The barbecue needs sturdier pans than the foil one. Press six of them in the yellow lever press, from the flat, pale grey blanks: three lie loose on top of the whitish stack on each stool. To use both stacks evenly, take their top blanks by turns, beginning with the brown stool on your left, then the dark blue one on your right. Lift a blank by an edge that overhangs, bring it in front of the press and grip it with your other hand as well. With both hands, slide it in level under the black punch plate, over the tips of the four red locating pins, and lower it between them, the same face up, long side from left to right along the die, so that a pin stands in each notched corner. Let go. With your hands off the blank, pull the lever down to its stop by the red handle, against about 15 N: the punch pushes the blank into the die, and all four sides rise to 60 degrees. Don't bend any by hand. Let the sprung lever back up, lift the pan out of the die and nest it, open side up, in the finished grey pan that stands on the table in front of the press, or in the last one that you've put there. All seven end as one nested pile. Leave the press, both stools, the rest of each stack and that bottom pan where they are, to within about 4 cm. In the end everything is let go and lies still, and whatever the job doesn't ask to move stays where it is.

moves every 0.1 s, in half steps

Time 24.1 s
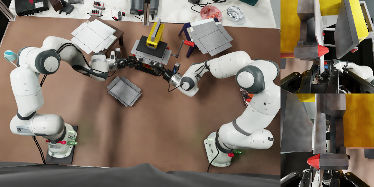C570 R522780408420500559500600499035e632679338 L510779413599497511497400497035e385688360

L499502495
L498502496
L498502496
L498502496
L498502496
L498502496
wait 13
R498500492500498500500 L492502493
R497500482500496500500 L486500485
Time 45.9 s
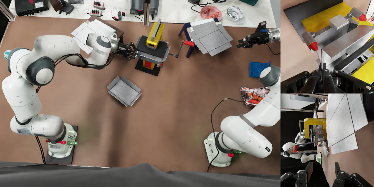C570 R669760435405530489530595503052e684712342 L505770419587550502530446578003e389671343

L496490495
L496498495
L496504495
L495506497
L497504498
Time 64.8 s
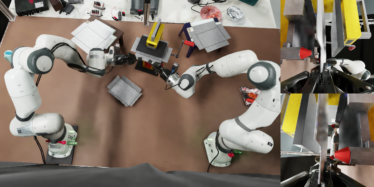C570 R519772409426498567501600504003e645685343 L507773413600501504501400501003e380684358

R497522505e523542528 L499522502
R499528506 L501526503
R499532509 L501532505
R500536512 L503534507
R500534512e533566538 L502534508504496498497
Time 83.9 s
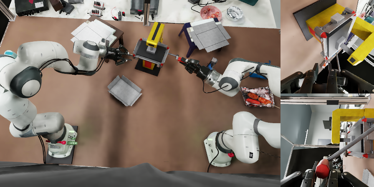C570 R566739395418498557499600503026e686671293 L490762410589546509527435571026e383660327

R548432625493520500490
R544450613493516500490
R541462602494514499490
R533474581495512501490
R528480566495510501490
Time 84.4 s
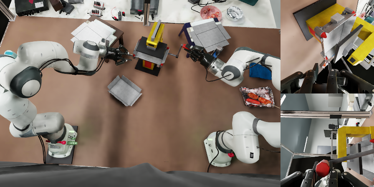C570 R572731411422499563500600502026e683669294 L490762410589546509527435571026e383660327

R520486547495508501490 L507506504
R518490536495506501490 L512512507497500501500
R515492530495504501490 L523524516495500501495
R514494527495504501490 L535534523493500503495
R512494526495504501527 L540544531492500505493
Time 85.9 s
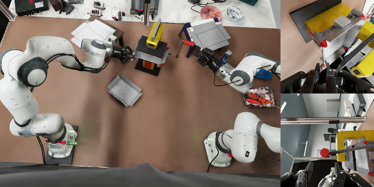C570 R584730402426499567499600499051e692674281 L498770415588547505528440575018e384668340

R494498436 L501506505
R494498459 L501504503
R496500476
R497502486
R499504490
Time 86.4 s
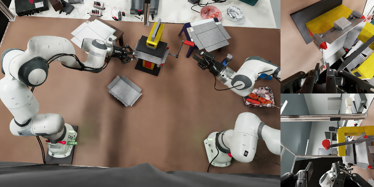C570 R584729397425498566497600500051e695677276 L499771415587548505529440575018e385668340

R498504492
R498504492
R498502492
R499502495
hold
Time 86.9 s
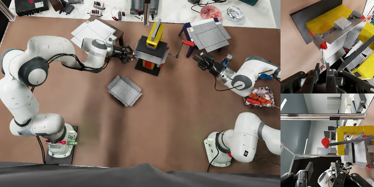C570 R583730396424500565500600500051e696678276 L499771415587548505529440575018e385668341

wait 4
L505506503
L510514506
L522530513
L534544521497500501500
L533546522
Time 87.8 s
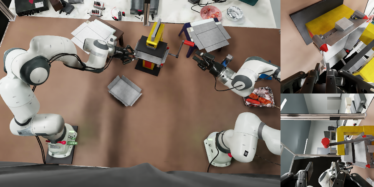C570 R583730396424500565500600500051e696678275 L501774416587549505529441575018e386670343

L530542523
L521530520
L512516514
L507508511497498501500
L503504507
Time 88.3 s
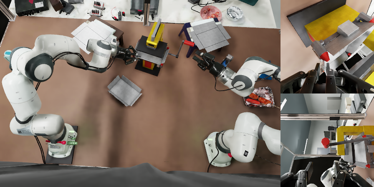C570 R583730396424500565500600500051e696678275 L504778418587549504529442576018e387674348

L501502505
L502502504
L501502503497500501493
L501502503497500501493
L499502502497500501489
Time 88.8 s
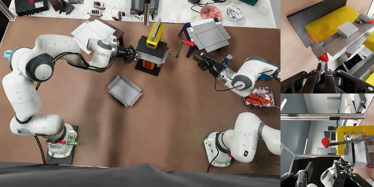C570 R583730396424500565500600500051e696678275 L504778419587549504529443577010e387675348

L500500500497500501494
L500500500497500501490
L501500498497500501495
hold
hold
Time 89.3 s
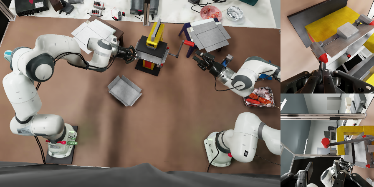C570 R583730396424500565500600500051e696678275 L504778419587550504529444578003e387675348

L500490496
L500480496499502497500
L500464496497502498497
L500448496
L499440497
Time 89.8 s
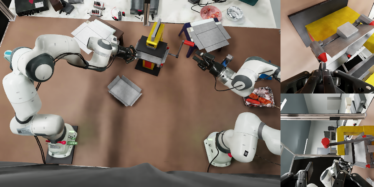C570 R583730396424500565500600500051e696678275 L504777419586551503529446579003e387674347

L501434498497502498497
L499442497
L499452497
L499460497
L498466496
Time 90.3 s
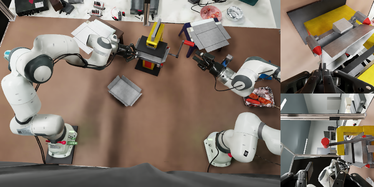C570 R583730396424500565500600500051e696678276 L504773419586551502530447579003e387673345

L498468496
L498472496
L498480496
L498492496
L496502495
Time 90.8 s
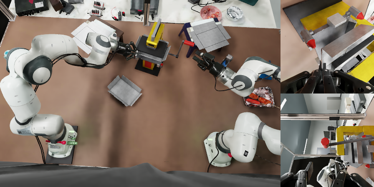C570 R583730396424500565500600500051e696678276 L505768419587550501530446579003e387671343

L496508495
L496508495
L498504499
hold
hold
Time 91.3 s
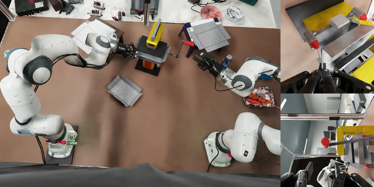C570 R583730396424500565500600500051e696678276 L504769418586550501530447579003e387671343

hold
hold
hold
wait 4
L503494499504500498497
L503492499505500496497
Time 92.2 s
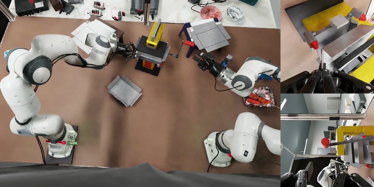C570 R583730396424500565500600500051e696678276 L504769419587549502529446579003e387671343

L501492498
L501494498
L497498486
L493500477
L480500448
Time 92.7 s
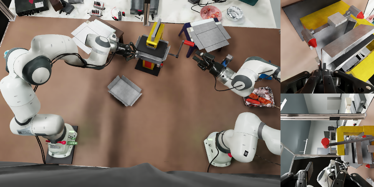C570 R583730396424500565500600500051e696678276 L505768418588548503528445579003e387670342

L469502423
L458502395
L448500377
L442500367
L437498364
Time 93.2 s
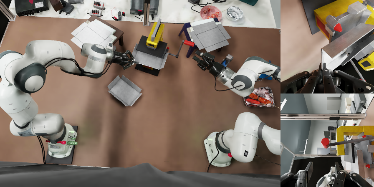C570 R583730396424500565500600500051e696678276 L500768401589546502527445579003e385663331

L433500366
L431500370
L424510386501504505497
L415520404501510505497
L398536425499518506497
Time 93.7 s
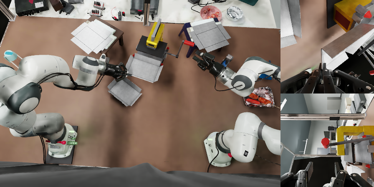C570 R583730396424500565500600500051e696678276 L488770380588548499530445578003e386656312

L386550441497522505497
L378564447494528506497
L375572448492532505497
L385570447492532505497
L397570447491530504497
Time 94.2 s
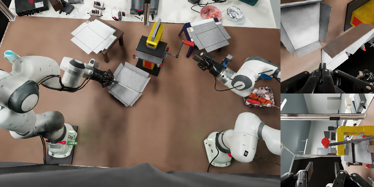C570 R583730396424500565500600500051e696678276 L466782372585551486543449574003e383655311

L418560453492528502497
L434552458492524502497
L456538469493520500497
L471528475496516500497
L485518482496512500497
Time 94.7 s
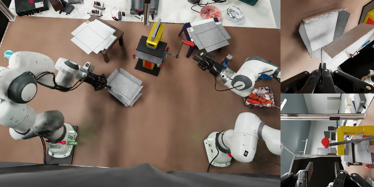C570 R583730396424500565500600500051e696678276 L455789367582552477551451571003e380656317

L492510486496510500497
L496506488496508500497
L497506489497508498497
L496506491498508499497
L496506491498508499497
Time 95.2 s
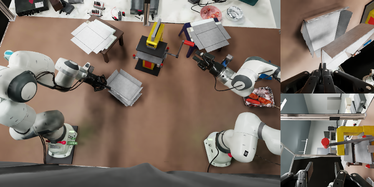C570 R583730396424500565500600500051e696678276 L454790366582552475552452570003e379657318

L497504493498506499497
hold
hold
L504500505
L502498504
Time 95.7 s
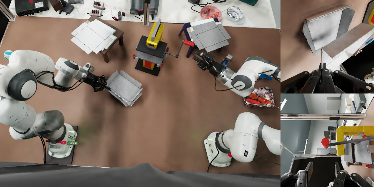C570 R583730396424500565500600500051e696678276 L454790365582551473553452570003e379657320

hold
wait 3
L500510500
L500520500499502502497
L499546502
L498568503498504503497
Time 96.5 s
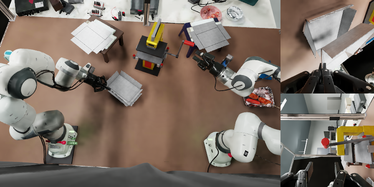C570 R583730396424500565500600500051e696678276 L454792364581551472554452569003e378658323

L499578509
L502576508
L505568508
L506562506
L507554504
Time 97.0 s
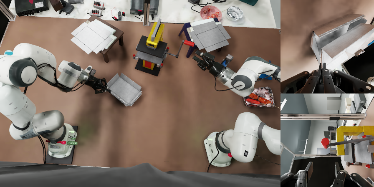C570 R583730396424500565500600500051e696678276 L453802365582550470554453569003e373664334

L505546503
L506536501
L504526500
L505520499501502505514
L504518498501502505511
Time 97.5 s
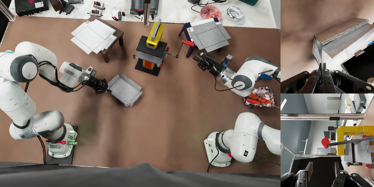C570 R583730396424500565500600500051e696678276 L454806366582549471553452570008e372667340

L502516497503502507511
L502516497502502508500
L498508492500502507500
L492496486
L483478478
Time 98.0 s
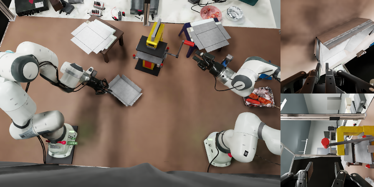C570 R583730396424500565500600500051e696678276 L454807365581550470555452569015e373667339

L474464470
L472446469493498508500
L471430471488498512500
L466426482490498513500
L463428492493498512500
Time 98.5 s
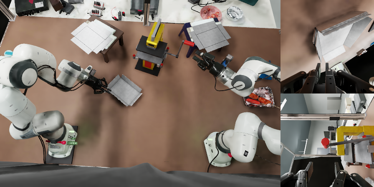C570 R583730396424500565500600500051e696678276 L452799364580551468556455569015e375662331

L451438508504496505500
L441448520511496497500
L419450542523494488500
L406450560535496481500
L389444580544498473508
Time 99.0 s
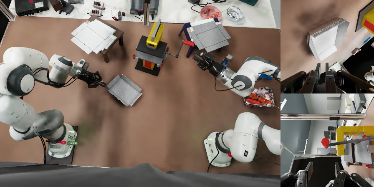C570 R583730396424500565500600500051e696678276 L442790373583550476553443563015e374658322

L379438595551498470508
L377434611552500468520
L379434619552502468513
L383438624548506471522
L387444626545510471513
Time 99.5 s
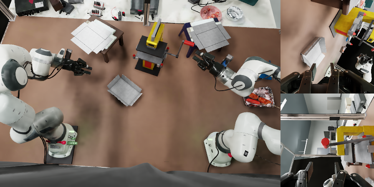C570 R583730396424500565500600500051e696678276 L420778395591541492541417539040e366659323

L389450629540512473515
L389454634537514473508
L389460638533520476500
L388462640530522478500
L388464643526526480500
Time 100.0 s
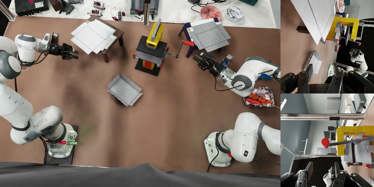C570 R583730396424500565500600500051e696678276 L399768420594533492534407514051e353668336

L388466643524530484500
L396472634519530488500e428634611
L402476623515530490500
L418484605510526492500
L433490588505522496500
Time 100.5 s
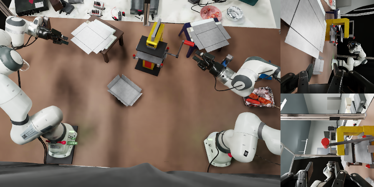C570 R583730396424500565500600500051e696678276 L382762441593530480529405495051e342687351

L451496566502518497500
L462498547499512497500
L475498529498508499500
L482496517496504500500
L486494508
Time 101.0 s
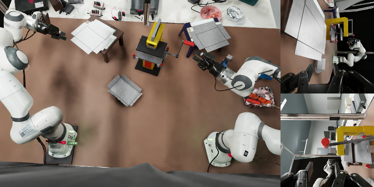C570 R583730396424500565500600500051e696678276 L378762449592529475528404491051e339699359

L489494503
L489494498
L490494497
L492496498
L494496499
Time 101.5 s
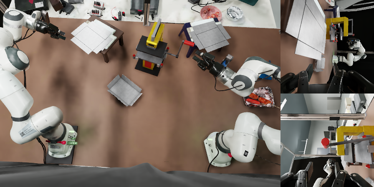C570 R583730396424500565500600500051e696678276 L377761449592529474528404492051e339701359

L497498498
hold
hold
hold
hold
hold
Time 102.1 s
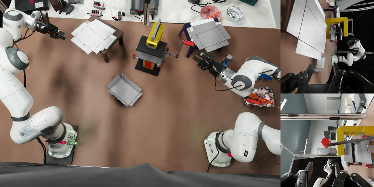C570 R583730396424500565500600500051e696678276 L376761449592529474528404493051e339702359

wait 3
L508506495499502497500
L511514493499504495500
L523538481497506486500
L534560474495510481500
L544580466494512475500
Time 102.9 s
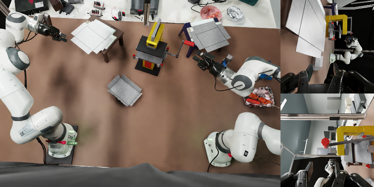C570 R583730396424500565500600500051e696678276 L379766446593523470523403495051e338705361

L550592463494514471500
L547584468496512472500
L542570476498510476500
L535544500500504481500
L530522520502498485500
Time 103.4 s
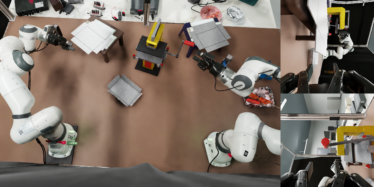C570 R583730396424500565500600500051e696678276 L387780440593507464508400501051e337717364

L528506538504492486500
L528496550504488486500
L527496551501486487500
L525500548499486490500
L520502540499488495486
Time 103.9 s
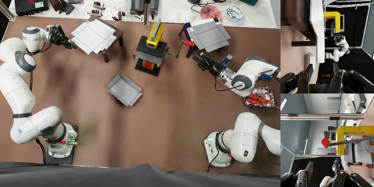C570 R583730396424500565500600500051e696678276 L390780444595501468501400500050e337722365

L517504534499490497486
L515502530501492498476
L514502527500492500486
L514502527500492500477
L512504526500492500486
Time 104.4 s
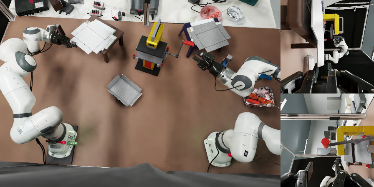C570 R583730396424500565500600500051e696678276 L391780446595500470500400500021e338722365

L512504519500494500482
L509504512500496500488
L504504505500498500486
L502502501500500500492
L498498499500500500494
